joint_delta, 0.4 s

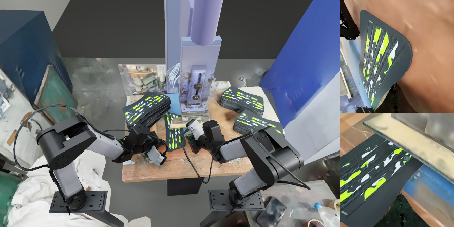R joints 25 86 16 30 -16 -11, 273 -134 13, 55 55 -62, 70 -72 -2, 0. L joints -51 104 33 33 4 94, 250 -17 10, 44 -66 -61, -34 51 -79, 0. Camera -176 -43 853, 57 -1 -82, -1 -100 0

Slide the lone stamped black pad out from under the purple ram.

R535524506508544534500 L486513524475491497500
